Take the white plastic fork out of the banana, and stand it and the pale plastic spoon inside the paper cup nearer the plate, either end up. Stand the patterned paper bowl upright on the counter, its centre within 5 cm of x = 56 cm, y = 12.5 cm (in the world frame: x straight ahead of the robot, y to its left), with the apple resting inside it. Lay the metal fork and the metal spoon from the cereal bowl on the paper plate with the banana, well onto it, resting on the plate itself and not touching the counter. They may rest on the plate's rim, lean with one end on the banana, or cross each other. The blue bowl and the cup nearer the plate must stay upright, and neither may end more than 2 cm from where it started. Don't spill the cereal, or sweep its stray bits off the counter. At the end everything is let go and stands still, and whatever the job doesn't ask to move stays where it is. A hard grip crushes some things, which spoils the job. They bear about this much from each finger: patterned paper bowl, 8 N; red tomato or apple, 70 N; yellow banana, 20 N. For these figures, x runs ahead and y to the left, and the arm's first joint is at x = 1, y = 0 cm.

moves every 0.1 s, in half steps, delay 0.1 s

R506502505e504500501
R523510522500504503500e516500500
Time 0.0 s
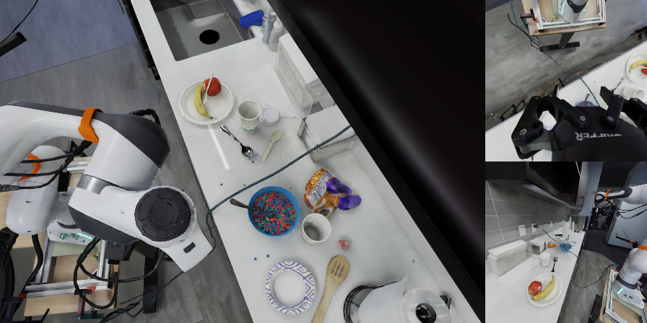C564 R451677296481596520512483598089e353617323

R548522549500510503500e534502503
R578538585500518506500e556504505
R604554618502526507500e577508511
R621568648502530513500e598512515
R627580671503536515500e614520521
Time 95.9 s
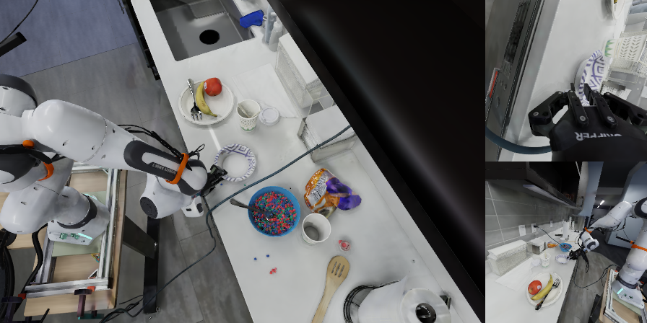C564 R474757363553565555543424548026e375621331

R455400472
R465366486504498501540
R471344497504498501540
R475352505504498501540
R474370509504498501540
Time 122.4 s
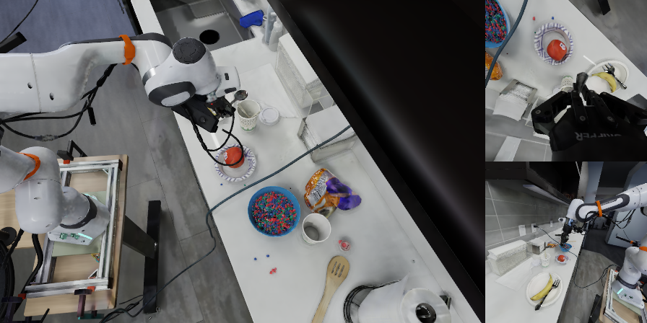C564 R475707396513597520416500555016e360617335

R500548565509460489490
R499550562509462489490
R500552565509460489490
R500546555509466489490
R498552561509464489490
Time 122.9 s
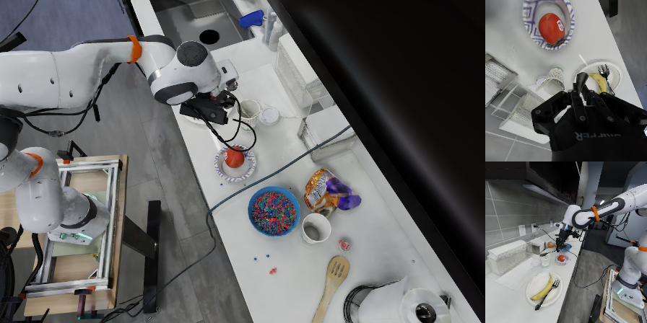C564 R474716409511596525405503531016e366619338

R498558567510460488490
R499548557509466489490
R498554561509464489490
R498558567510460488490
R500546558509466489490
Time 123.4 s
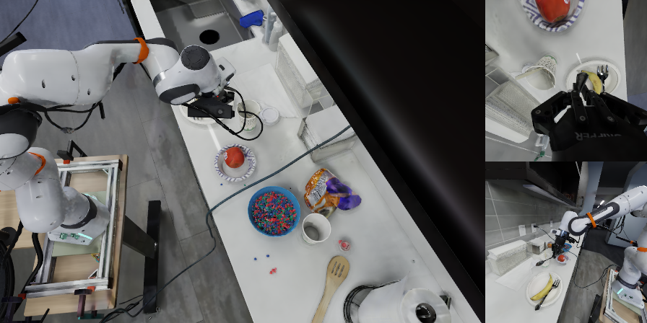C564 R472725419509595530401506509016e371620342

R502552562510464488490
R504554569510462488490
R508544562511468491490
R508550567511466491490
R508554570512464489490
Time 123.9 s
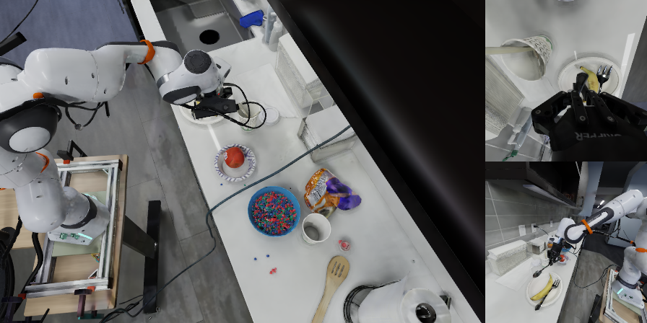C564 R469735429506594533401511487016e378623346

R511548562511468491490
R511560552509476492490
R515572541509482492490
R517578530508488494490
R516582521510492495490
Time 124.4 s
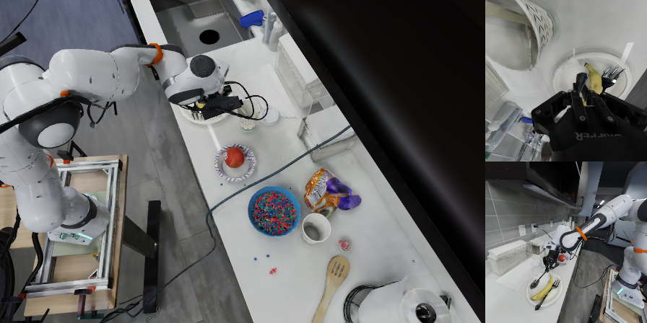C564 R468746437503593535405514471016e385628351

R517566517508496497490
R517550514508498497490
R518526513508500497490
R517508511508500497490
R516498509508500497490
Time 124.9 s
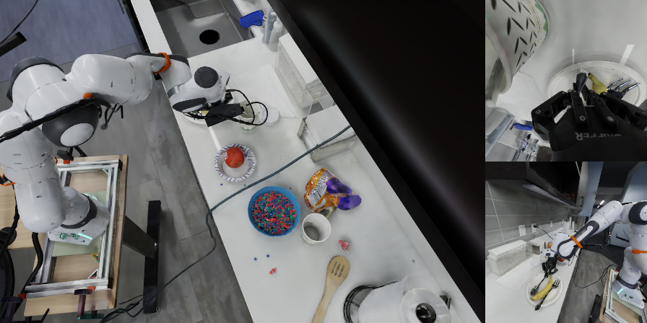C564 R468757438502593536406514469016e391632354

R515494507507500495490
R513496506507500495514
R513500506507500495513
R509502505505500497513
R507504501
